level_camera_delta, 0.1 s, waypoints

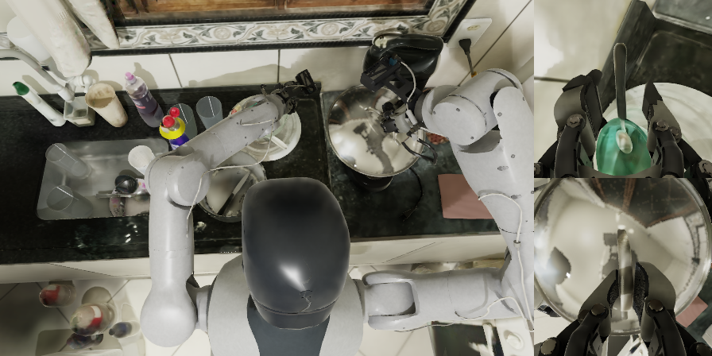R 249 647 380, -24 87 44, 79 -9 60, 13. L 74 950 648, 41 59 70, 49 50 -71, 36. Camera 1105, -1 94 35, 100 1 0

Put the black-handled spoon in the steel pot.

R500500500500500500487 L501500500500500500501
